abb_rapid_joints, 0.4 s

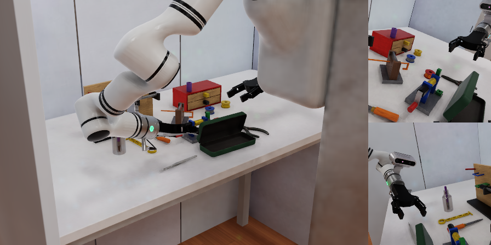R joints 21 102 -100 -35 -62 -82 62, 302 -92 113, 15 93 -33, 97 -21 -14, 66. L joints -8 -94 114 41 49 77 -72, 250 156 79, 23 -88 -41, -88 -37 31, 66. Camera -631 852 578, 72 -57 -39, -62 -78 0
T_ROB_R: MoveAbsJ [20.5,101.7,-100.4,-35.1,-61.6,-82.2,61.8], vmax, fine, tool0;
T_ROB_R: g_MoveTo 65.6;
T_ROB_L: MoveAbsJ [-7.9,-94.0,113.9,40.8,49.0,77.5,-72.2], vmax, fine, tool0;
T_ROB_L: g_MoveTo 65.6;

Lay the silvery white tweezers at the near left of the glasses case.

T_ROB_R: MoveAbsJ [20.6,101.7,-100.5,-35.0,-61.5,-82.2,61.8], vmax, fine, tool0;
T_ROB_L: MoveAbsJ [-8.2,-86.5,117.4,54.0,56.2,69.7,-76.4], vmax, fine, tool0;
T_ROB_L: g_MoveTo 20.2;
